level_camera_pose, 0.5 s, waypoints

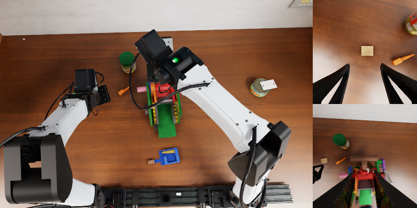R 16 568 346, -3 84 54, 100 -1 7, 38. L -251 730 320, -13 88 46, 95 -1 30, 65. Camera 785, -1 93 36, 100 1 0
R504642337497584554600499507038 L437683330487588546595499530065

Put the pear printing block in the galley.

R504642337497584554600499507039 L438683334486587548596499529064
